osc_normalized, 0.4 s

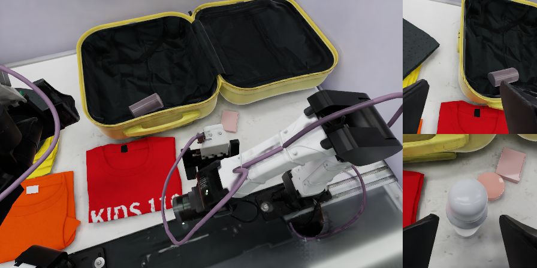R 161 -114 90, 92 -15 -36, -15 -99 4, 74. L 293 202 267, 97 -8 -24, -2 -97 25, 91. Camera -117 -8 719, 47 -15 -87, -31 -95 -1

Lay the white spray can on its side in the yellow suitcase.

[0.033, -0.004, -0.038, 0.001, -0.002, -0.004, -0.62, 0.000, 0.000, 0.000, 0.000, 0.000, 0.000, -1.00]
